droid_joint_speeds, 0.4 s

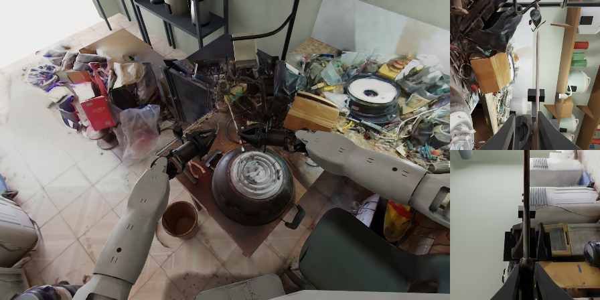R joints -28 -44 56 79 -123 -35 27, 603 -95 288, 38 93 -2, 1 -3 -100, 14. L joints 15 21 -30 -77 108 37 10, 636 -1 274, 51 -86 -4, 2 -3 100, 21. Torso joints -41. Base. Head -12 58. Camera 170 46 915, 52 -10 -85, -22 -98 -2

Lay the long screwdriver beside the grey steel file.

[0.03, 0.02, 0.01, 0.00, 0.00, 0.00, 0.00, 1.00, 0.02, 0.04, -0.07, 0.00, 0.05, -0.02, 0.05, 0.77, 0.000, 0.000, 0.000, 0.000, 0.00, 0.00]
